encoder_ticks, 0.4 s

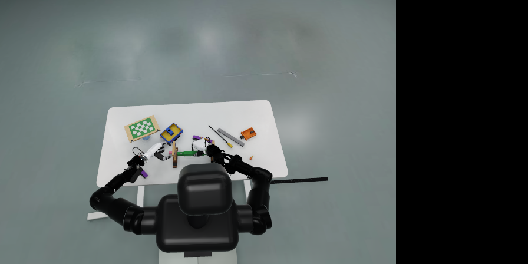R joints 54 -13 19 79 -93 14 -29, 422 23 58, -19 67 -72, 96 26 -1, 23, tips -45 122 184, -48 168 203, -49 123 148, -68 130 138, -88 137 128. L joints -31 40 -26 -75 63 4 -16, 420 166 89, -1 -96 -29, 100 -2 1, 67, tips 35 98 189, 36 196 198, 43 125 148, 65 130 140, 85 134 133. Camera -90 -7 1309, 47 0 -88, -1 -100 0
2660,1900,2266,2948,994,2209,1713,23,-45,122,184,-48,168,203,-49,123,148,-68,130,138,-88,137,128,1697,2502,1752,1194,2762,2092,1870,67,35,98,189,36,196,198,43,125,148,65,130,140,85,134,133

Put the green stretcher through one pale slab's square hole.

2654,1901,2279,2949,985,2219,1715,0,-45,122,184,-48,168,203,-49,123,148,-68,130,138,-88,137,128,1704,2488,1749,1205,2752,2096,1866,67,35,98,189,36,196,198,43,125,148,65,130,140,85,134,133
